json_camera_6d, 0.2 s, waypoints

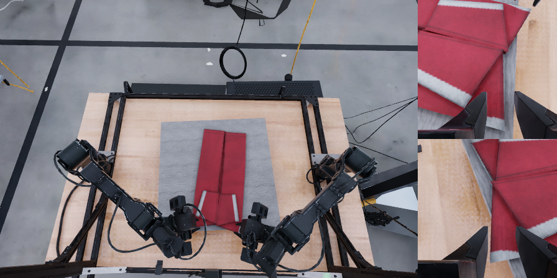R 102 313 872, -67 11 73, 30 -87 41, 24. L -44 299 877, 69 20 69, 17 89 -42, 23. Camera 1038, 0 -40 -92
{"right": {"position": [0.102, 0.313, 0.872], "rotation": [-0.680, -0.488, -0.547, 0.295, -0.865, 0.405], "gripper": 0.024}, "left": {"position": [-0.044, 0.299, 0.877], "rotation": [0.700, -0.412, -0.583, 0.169, 0.889, -0.425], "gripper": 0.023}}

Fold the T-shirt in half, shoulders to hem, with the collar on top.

{"right": {"position": [0.092, 0.321, 0.887], "rotation": [-0.676, -0.501, -0.541, 0.313, -0.859, 0.405], "gripper": 0.020}, "left": {"position": [-0.041, 0.305, 0.891], "rotation": [0.703, -0.395, -0.592, 0.142, 0.893, -0.427], "gripper": 0.020}}
